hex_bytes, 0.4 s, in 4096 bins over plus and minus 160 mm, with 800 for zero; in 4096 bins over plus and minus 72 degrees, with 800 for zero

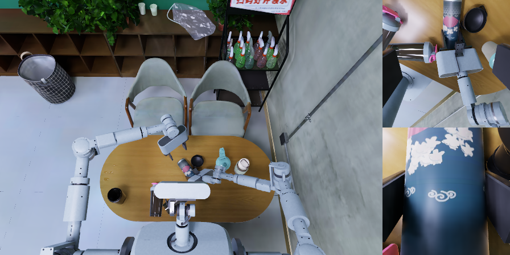R 7 1492 409, -45 83 33, 79 19 58, 65. L -69 1158 445, 12 99 -12, 77 -1 63, 87. Camera 1526, 0 89 46, 100 0 0

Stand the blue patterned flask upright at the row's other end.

8207E77CD8057FF7FCBA6800800800800800800014
